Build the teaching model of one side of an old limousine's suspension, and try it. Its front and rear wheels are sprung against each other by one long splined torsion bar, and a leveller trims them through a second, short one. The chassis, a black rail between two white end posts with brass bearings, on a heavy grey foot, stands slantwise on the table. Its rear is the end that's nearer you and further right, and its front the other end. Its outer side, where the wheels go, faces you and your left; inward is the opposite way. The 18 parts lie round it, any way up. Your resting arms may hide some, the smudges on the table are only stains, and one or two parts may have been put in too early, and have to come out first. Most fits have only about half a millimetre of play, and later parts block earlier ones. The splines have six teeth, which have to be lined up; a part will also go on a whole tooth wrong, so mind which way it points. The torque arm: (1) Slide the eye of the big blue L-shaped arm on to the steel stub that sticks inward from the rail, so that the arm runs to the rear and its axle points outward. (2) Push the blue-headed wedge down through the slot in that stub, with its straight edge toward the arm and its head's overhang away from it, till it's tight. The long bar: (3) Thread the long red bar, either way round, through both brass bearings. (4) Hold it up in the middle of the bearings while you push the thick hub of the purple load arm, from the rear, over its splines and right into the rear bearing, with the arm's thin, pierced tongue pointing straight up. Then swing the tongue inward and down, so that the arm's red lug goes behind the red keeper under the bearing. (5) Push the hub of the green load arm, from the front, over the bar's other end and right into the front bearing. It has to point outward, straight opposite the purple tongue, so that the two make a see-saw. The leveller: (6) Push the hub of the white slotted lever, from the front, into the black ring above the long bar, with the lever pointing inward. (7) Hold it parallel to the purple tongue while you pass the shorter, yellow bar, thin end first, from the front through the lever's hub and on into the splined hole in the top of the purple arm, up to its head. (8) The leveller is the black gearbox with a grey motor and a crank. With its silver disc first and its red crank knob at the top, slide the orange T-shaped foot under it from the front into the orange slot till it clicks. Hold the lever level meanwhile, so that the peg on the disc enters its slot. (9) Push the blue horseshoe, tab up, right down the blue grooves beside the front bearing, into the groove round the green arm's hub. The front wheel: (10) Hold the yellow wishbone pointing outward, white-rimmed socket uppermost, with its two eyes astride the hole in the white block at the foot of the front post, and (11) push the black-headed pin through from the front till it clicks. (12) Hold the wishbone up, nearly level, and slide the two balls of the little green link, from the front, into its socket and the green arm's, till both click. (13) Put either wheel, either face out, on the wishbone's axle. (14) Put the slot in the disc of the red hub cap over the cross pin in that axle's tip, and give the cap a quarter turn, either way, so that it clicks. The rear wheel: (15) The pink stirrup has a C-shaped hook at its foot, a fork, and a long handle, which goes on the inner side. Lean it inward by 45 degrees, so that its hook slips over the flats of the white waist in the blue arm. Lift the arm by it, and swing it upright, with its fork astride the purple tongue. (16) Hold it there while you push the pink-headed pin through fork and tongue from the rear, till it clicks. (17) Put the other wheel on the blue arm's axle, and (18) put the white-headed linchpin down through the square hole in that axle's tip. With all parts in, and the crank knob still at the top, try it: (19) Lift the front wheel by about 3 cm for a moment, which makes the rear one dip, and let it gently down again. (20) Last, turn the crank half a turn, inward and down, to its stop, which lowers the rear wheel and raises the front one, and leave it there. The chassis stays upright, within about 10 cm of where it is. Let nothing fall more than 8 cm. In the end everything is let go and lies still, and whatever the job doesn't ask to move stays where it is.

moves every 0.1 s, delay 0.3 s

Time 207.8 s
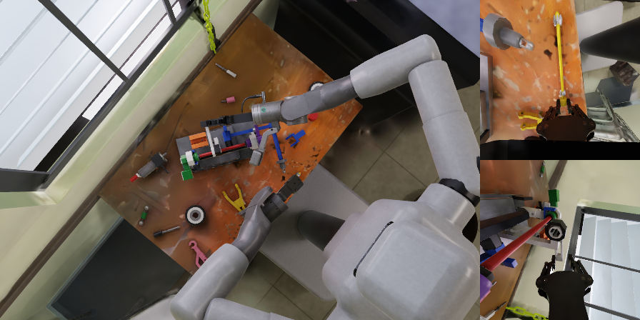C587 R476790292404525490477405480033e604728318 L520832231499600498565499424016e480719182

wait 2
L500486500
L499472500
L479464501503503501490
L462462500506505501490e496443478
L451462498506505503490e499442470
L448462497505506504490
L450463496505506502490
L449463497506506502490e504477453
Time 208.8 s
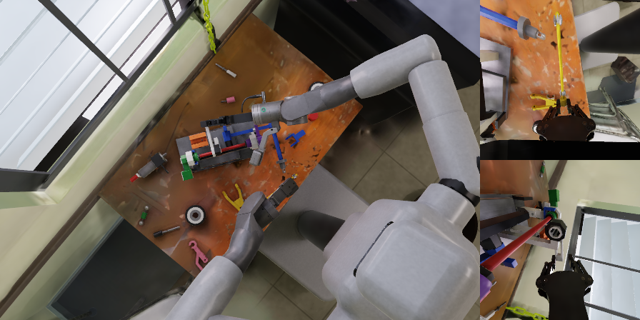C587 R476790292404525490477405480033e604728318 L509815230499600503560503420016e478704174

L449463497506505503490e504488450
L452464498506504502490
L451464500506505502490
L448465500506506502490e505504465
L454475506504505502490e500513478
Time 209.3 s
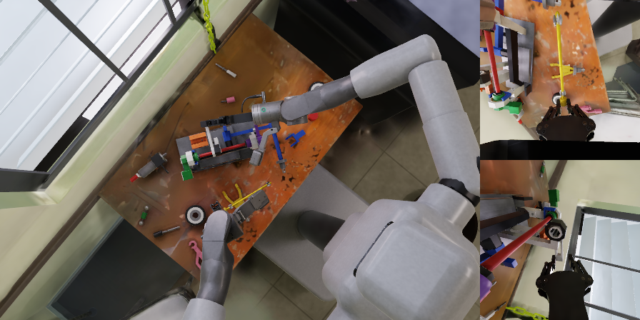C587 R476790292404525490477405480033e604728318 L485797229497599513549513414016e480691154

L464485512504503501490
L469489513503505501490
L478492508501503501490
L479498513500503501490e495510510
L477502520500505501490e493513518
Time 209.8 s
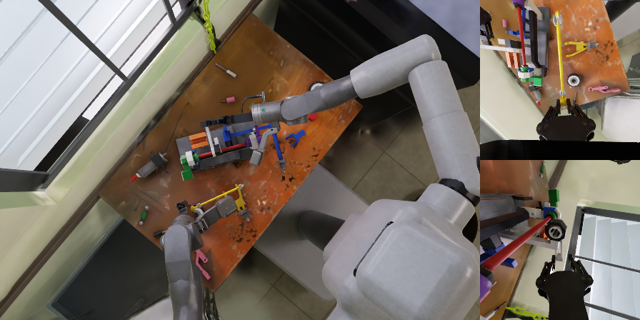C587 R476790292404525490477405480033e604728318 L464786232496598521539521410016e481692146

L474504525501505501490
L482503516500504501490
L484506517500503501490
L482509524499504502490
L480511528499505502490
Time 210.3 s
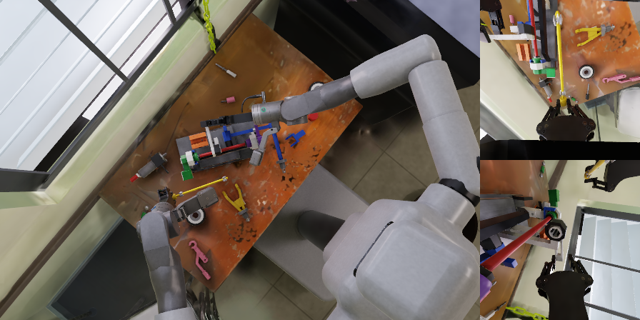C587 R476790292404525490477405480033e604728318 L453786241496597522532522408016e479695155

L486508520500503501490
L487507517499502501490
L487507519499503501490
L488508518500503501490
L490507514499502501490
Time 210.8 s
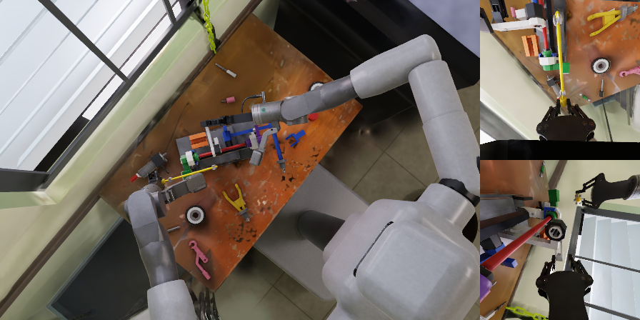C587 R476790292404525490477405480033e604728318 L445790252495598521525522406016e478698167

L492505511499502501490
L494503509
L496503507500501500490
L500503507
L502503507500502500490
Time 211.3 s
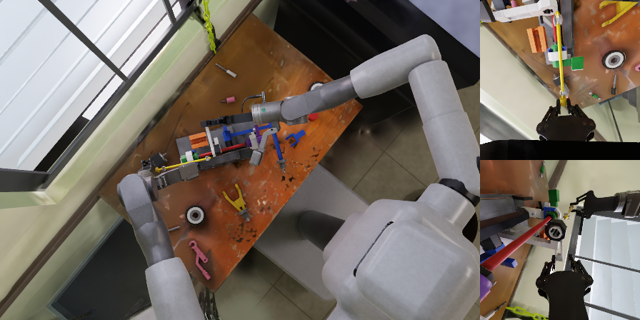C587 R476790292404525490477405480033e604728318 L440793260494598521521522405016e479702177

L501503507
L500502507
L501502506499501500490
L501501504
hold
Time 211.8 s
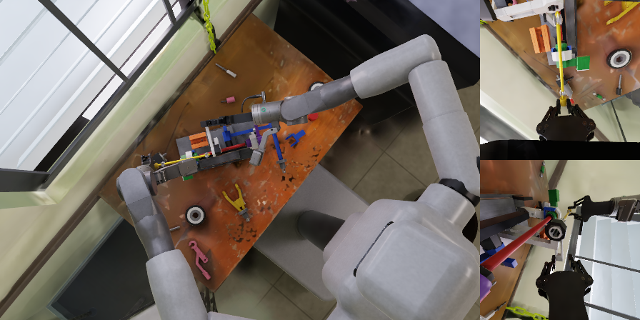C587 R476790292404525490477405480033e604728318 L440794263495598521519522404016e479704180

hold
hold
hold
hold
hold
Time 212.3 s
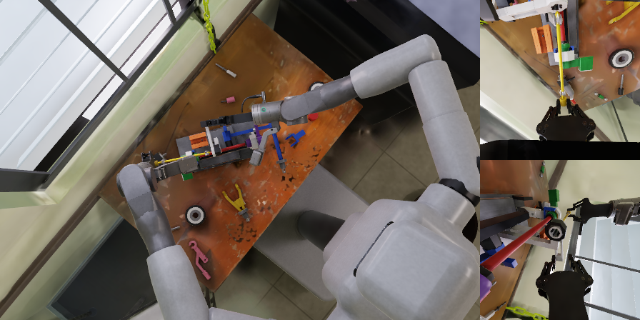C587 R476790292404525490477405480033e604728318 L440794264495598520519521404016e479704180

L500500500504500501490
L500500500508500502490
L499499498512499503490
L500498499515499504490
L501499498515500504490
L502500498515500503490
L501500498514499503490
L501502497512499502490
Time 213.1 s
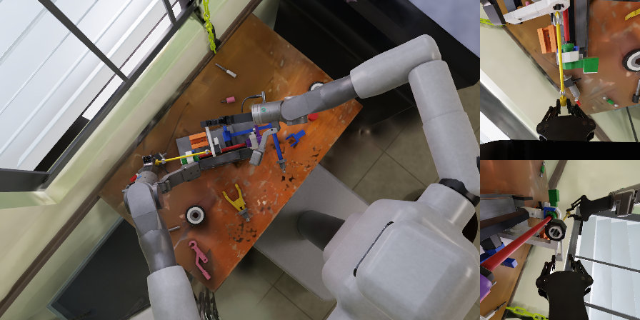C587 R476790292404525490477405480033e604728318 L440794265489590542517544412016e477704169

L502502498506500501490
L501502497
hold
hold
hold
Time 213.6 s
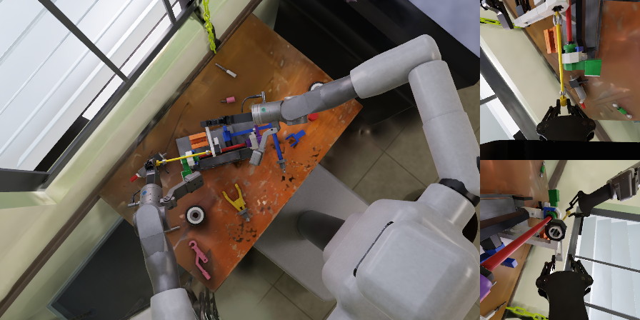C587 R476790292404525490477405480033e604728318 L441794265486582556516558420016e476706159

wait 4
L502500501
L505500501
L507500501
L507500501
L508500502
L509501502
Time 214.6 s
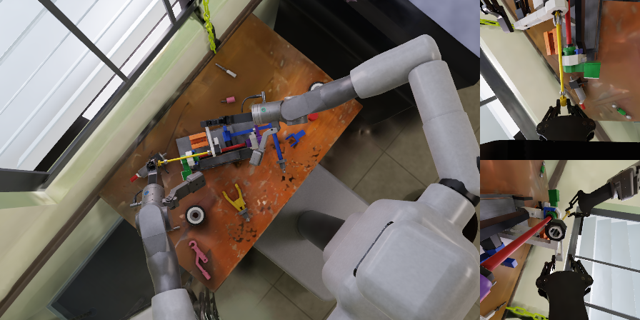C587 R476790292404525490477405480033e604728318 L442794265486581556516558420016e476706159

L505500501
L503500500
hold
hold
hold
